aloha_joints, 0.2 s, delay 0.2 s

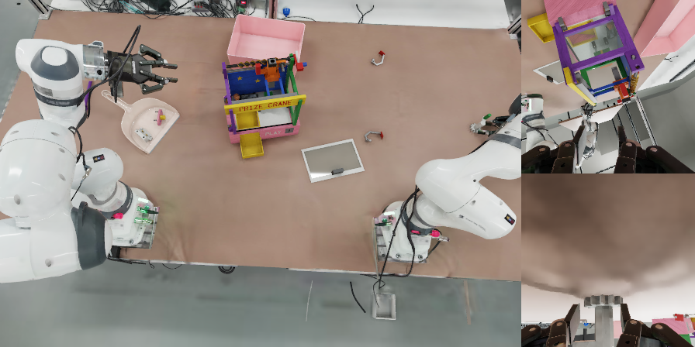R joints -42 61 -29 -81 65 81 26, 418 -923 23, 37 77 -52, -90 44 2, 44. L joints 27 -60 -25 -165 -87 94 -52, 331 296 401, 25 -87 -43, 95 13 30, 33. Camera -207 10 1090, 32 1 -95, 5 -100 1
[0.464, -1.044, -0.445, -2.883, -1.513, 1.639, -0.903, 0.40, -0.728, 1.063, -0.504, -1.414, 1.129, 1.410, 0.457, 0.53]

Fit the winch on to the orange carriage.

[0.464, -1.044, -0.445, -2.883, -1.513, 1.639, -0.903, 0.40, -0.709, 1.022, -0.505, -1.480, 1.139, 1.431, 0.427, 0.52]
